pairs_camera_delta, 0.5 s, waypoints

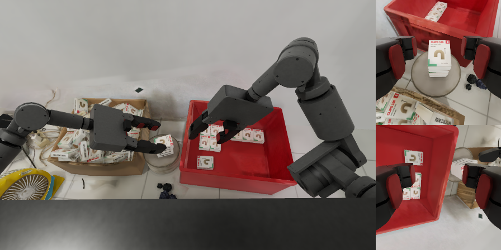R 77 48 752, -38 46 80, -92 -19 -33, 106. L -134 55 822, 72 20 66, 25 82 -52, 106. Base. Camera 968, -1 -57 -82

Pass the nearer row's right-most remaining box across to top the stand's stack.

R: position x=-1 y=+0 z=+1 rotation rx=-0.1 ry=+0.3 rz=+0.0 | L: position x=-4 y=-9 z=-20 rotation rx=+0.3 ry=+0.3 rz=+0.1 | base forward=+0 left=+0 turn_left=+0.0
